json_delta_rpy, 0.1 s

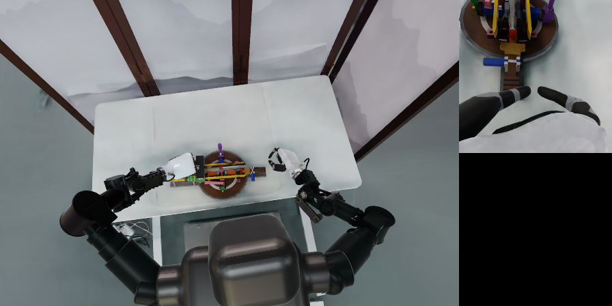R 436 -166 104, 18 71 -68, 98 -9 17, 8, tips -28 136 181, -34 162 188, -34 130 137, -57 133 135, -75 133 133. L 412 167 162, 26 -2 -96, 0 -100 2, 26, tips 47 129 181, 54 171 190, 48 129 136, 70 130 131, 89 132 128. Camera 40 19 1244, 36 -2 -93, -8 -100 -2

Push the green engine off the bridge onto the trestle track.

{"right": {"grip": 0.07}, "left": {"position": {"x": 0.2, "y": 5.4, "z": -1.4}, "rotation": {"roll": 0.0, "pitch": 0.1, "yaw": 0.6}, "grip": 0.33}}
